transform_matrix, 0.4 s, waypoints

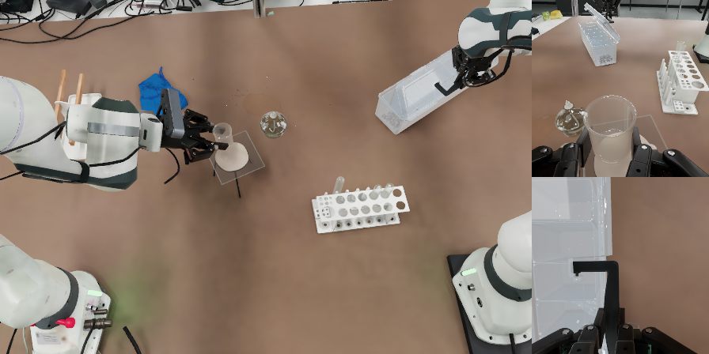R 510 -534 158, 0 1 -100, -86 -52 -1, 17. L 346 126 201, 13 -86 -50, -99 -15 0, 43. Camera -214 28 1117, 44 -1 -90, -6 -100 -2
right matrix: 0.517 -0.856 0.003 0.510 -0.856 -0.517 0.005 -0.534 -0.003 -0.005 -1.000 0.158; gripper: 0.017
left matrix: 0.077 -0.989 0.125 0.346 -0.489 -0.147 -0.860 0.126 0.869 0.005 -0.495 0.201; gripper: 0.043

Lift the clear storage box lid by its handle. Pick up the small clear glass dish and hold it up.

right matrix: 0.517 -0.856 0.003 0.509 -0.856 -0.517 0.005 -0.535 -0.003 -0.005 -1.000 0.160; gripper: 0.030
left matrix: 0.079 -0.990 0.121 0.359 -0.496 -0.144 -0.856 0.093 0.865 0.007 -0.502 0.240; gripper: 0.003
